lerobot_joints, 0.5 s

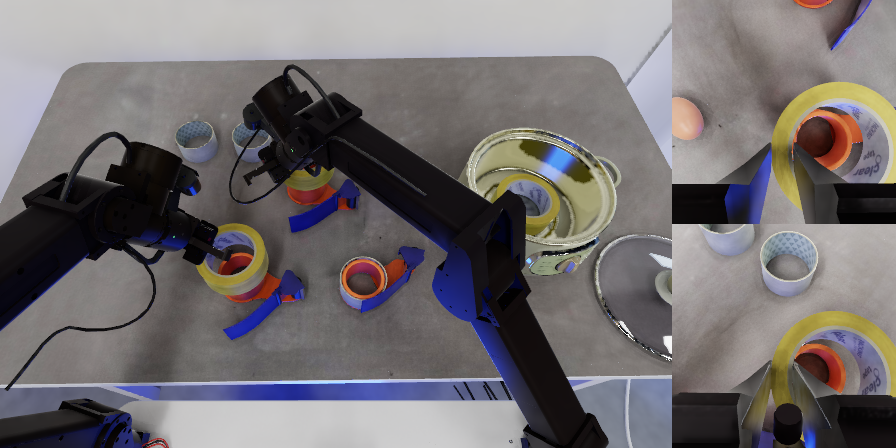R joints 44 140 135 -50 5 5, 452 99 116, 45 33 -83, 59 -80 0, 18. L joints -14 77 57 -46 4 10, 291 211 119, 33 -17 -93, -45 -89 1, 18. Camera -8 -4 687, 51 1 -86, 2 -100 0
{"right_j1.pos": 43.7, "right_j2.pos": 140.5, "right_j3.pos": 134.8, "right_j4.pos": -50.1, "right_j5.pos": 4.8, "right_j6.pos": 5.0, "right_grip.pos": 20, "left_j1.pos": -14.5, "left_j2.pos": 76.9, "left_j3.pos": 56.6, "left_j4.pos": -46.4, "left_j5.pos": 4.5, "left_j6.pos": 10.4, "left_grip.pos": 20}

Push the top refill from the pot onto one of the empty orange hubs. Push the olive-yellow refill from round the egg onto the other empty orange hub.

{"right_j1.pos": 43.8, "right_j2.pos": 140.9, "right_j3.pos": 133.8, "right_j4.pos": -49.1, "right_j5.pos": 4.5, "right_j6.pos": 4.8, "right_grip.pos": 0, "left_j1.pos": -14.7, "left_j2.pos": 77.1, "left_j3.pos": 55.3, "left_j4.pos": -45.3, "left_j5.pos": 4.1, "left_j6.pos": 10.0, "left_grip.pos": 0}
